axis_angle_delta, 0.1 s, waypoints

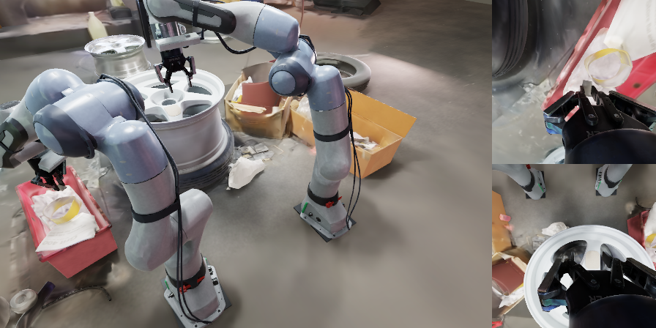R 445 72 479, -20 -2 -98, 0 100 -2, 70. L 518 590 186, 1 3 -100, -70 71 1, 23. Camera -443 348 922, 63 -39 -67, -53 -85 0

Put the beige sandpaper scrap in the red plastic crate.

right rotation: -0.61 0.45 0.65 0.3; gripper: 6.9
left position: 3.6 4.6 -4.2; rotation: -0.88 0.34 0.33 1.8; gripper: 0.0
